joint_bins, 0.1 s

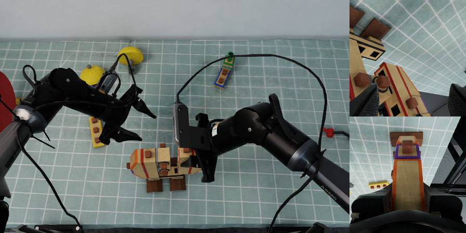R joints 39 82 -62 29 57 -66, 187 -25 186, -4 51 -86, -100 -6 1, 31. L joints -17 89 -64 -46 66 -45, 262 75 185, -4 -64 -77, 73 -54 42, 56. Camera -7 -3 852, 40 0 -92, 1 -100 0

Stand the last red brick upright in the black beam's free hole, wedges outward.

130 130 128 128 126 129 0 128 128 128 128 128 128 145
